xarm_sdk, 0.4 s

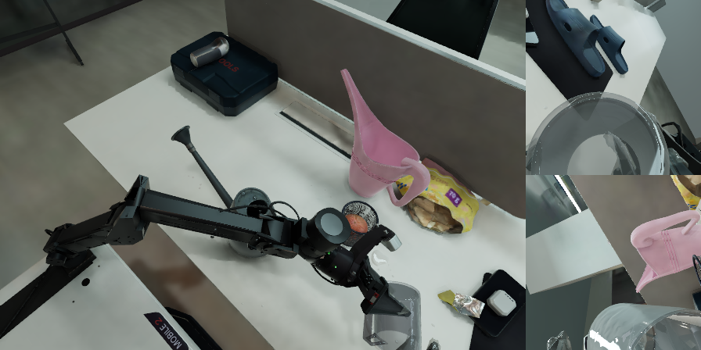R 337 -376 194, 96 25 14, 2 44 -90, 35. L 366 -309 200, 21 -95 -24, -53 -31 79, 73. Camera 134 -194 732, 43 36 -83, 66 -75 1
right.set_servo_cartesian([337.1, -376.3, 193.7, -80.9, 24.3, -71.3])
right.set_gripper_position(340)
left.set_servo_cartesian([366.0, -308.5, 199.6, 106.7, -34.9, 2.8])
left.set_gripper_position(709)

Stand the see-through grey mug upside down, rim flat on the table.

right.set_servo_cartesian([333.9, -439.0, 207.0, -78.6, 25.8, -83.5])
right.set_gripper_position(388)
left.set_servo_cartesian([348.3, -311.4, 153.8, 129.7, -49.8, -15.4])
left.set_gripper_position(550)
